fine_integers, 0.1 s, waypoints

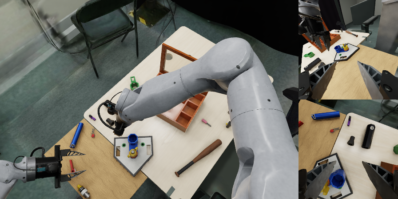R 428 -75 88, 24 15 -96, 64 -77 4, 66. L 347 121 116, -20 -86 -47, -89 36 -27, 54. Camera 91 -19 902, 41 -23 -88, -48 -88 0
42841,-7452,8764,-28626,-10489,-4371,6606,34689,12149,11612,10912,-19384,9755,5407

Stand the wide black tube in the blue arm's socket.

45382,-7952,8258,-28691,-10186,-4462,6658,34636,12124,11564,10963,-19383,9763,5548
